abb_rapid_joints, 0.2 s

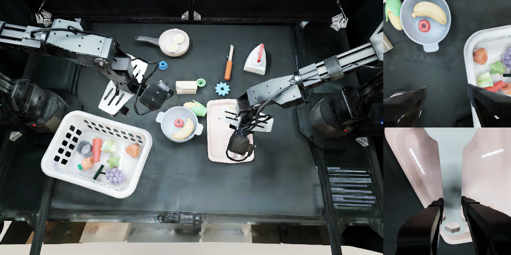R joints 8 1 34 0 54 -64, -44 -166 45, 1 -1 -100, 29 96 -1, 19. L joints -4 -7 15 -2 79 21, -27 151 182, -1 -3 -100, -90 44 0, 53. Camera -318 -13 784, 35 0 -94, 2 -100 0
T_ROB_R: MoveAbsJ [7.7,1.4,33.9,-0.2,54.3,-64.2], vmax, fine, tool0;
T_ROB_R: g_MoveTo 18.9;
T_ROB_L: MoveAbsJ [-4.0,-6.7,15.4,-1.9,79.4,21.4], vmax, fine, tool0;
T_ROB_L: g_MoveTo 53.2;

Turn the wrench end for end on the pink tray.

T_ROB_R: MoveAbsJ [6.9,3.2,34.3,0.0,52.1,-65.1], vmax, fine, tool0;
T_ROB_R: g_MoveTo 0.0;
T_ROB_L: MoveAbsJ [-3.5,-4.7,15.4,-1.2,79.2,21.2], vmax, fine, tool0;
T_ROB_L: g_MoveTo 54.7;
